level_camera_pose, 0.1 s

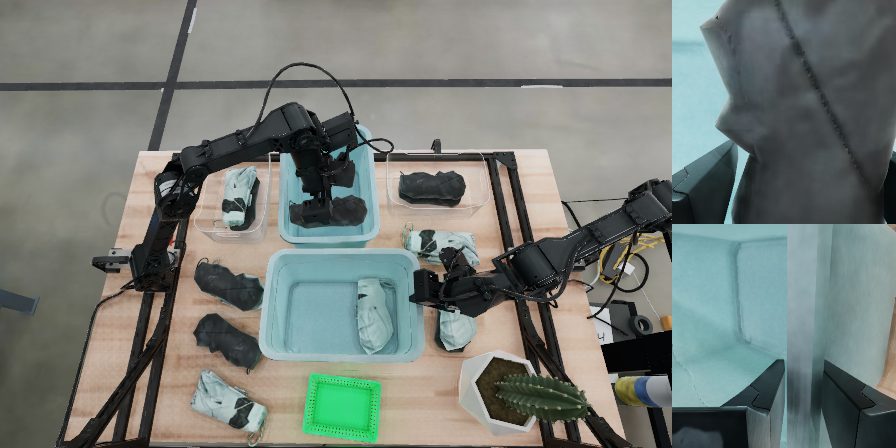R 155 760 173, -68 73 3, 73 68 -2, 16. L -30 750 372, 24 91 -33, -2 -34 -94, 62. Camera 934, -1 91 41, 100 1 0
R539690293432573503573568498016 L492687343524591467498466406062

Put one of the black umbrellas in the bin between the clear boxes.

R539690293432573503573568499000 L493691344522591465499465406021
